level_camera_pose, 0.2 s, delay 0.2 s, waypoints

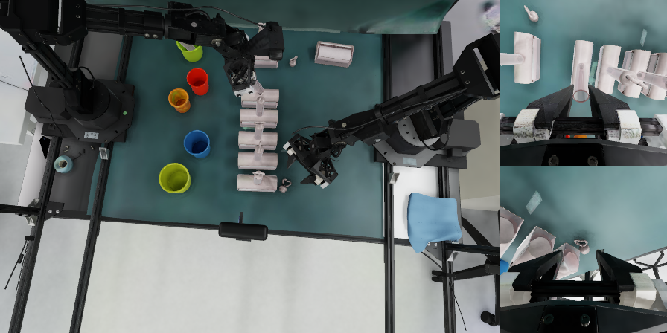R 139 839 152, -30 92 -24, 68 3 -73, 50. L 9 742 390, 34 94 2, 9 -2 -100, 19. Camera 901, 1 98 20, 100 -1 0
R535710288470592476568503427050 L502686347534594502509498400019

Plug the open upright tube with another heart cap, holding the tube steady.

R534711286472593475565500424050 L502686347534594501509498400000
